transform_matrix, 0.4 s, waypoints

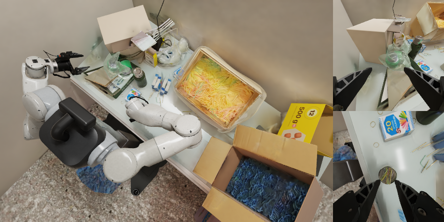R 210 -54 99, 1 5 -100, 96 -28 -1, 40. L 252 406 232, 75 -31 -58, -37 -93 0, 82. Camera 153 -295 1231, 16 12 -98, 60 -80 0
right matrix: 0.276 0.961 0.006 0.210 0.960 -0.276 0.049 -0.054 0.049 -0.008 -0.999 0.099; gripper: 0.040
left matrix: 0.542 -0.375 0.752 0.252 -0.216 -0.927 -0.306 0.406 0.812 0.004 -0.584 0.232; gripper: 0.082

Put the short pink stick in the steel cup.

right matrix: 0.273 0.962 0.013 0.211 0.961 -0.273 0.053 -0.052 0.055 -0.002 -0.999 0.142; gripper: 0.082
